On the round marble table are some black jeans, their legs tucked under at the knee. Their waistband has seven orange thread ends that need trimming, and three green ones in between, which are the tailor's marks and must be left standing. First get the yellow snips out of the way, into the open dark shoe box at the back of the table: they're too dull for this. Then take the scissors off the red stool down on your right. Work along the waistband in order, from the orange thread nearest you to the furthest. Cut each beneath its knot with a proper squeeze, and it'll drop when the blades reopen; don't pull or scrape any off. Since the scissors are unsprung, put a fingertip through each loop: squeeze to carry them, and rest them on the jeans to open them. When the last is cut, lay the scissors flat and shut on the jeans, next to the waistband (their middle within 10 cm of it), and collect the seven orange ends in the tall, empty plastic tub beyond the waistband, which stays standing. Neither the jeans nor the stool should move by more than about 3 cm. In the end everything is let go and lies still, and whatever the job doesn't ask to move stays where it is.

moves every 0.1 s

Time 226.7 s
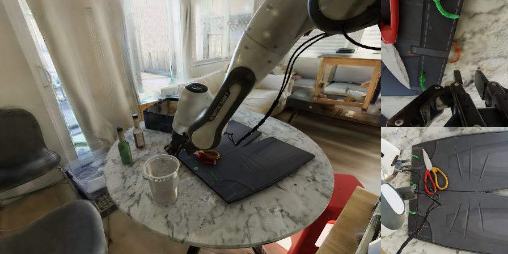C527 R477623413472592527431500428024e568493346

R498516503
R498515503
R497515504
R497515504
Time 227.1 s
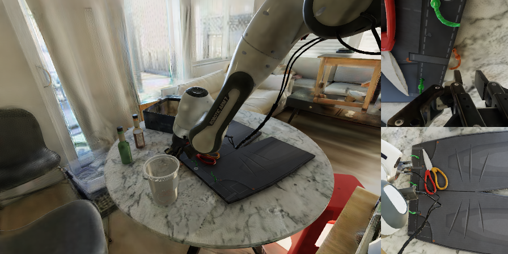C527 R477626413472592527431500428024e566495346

R497513504
R498510504
R498507504
R498506503
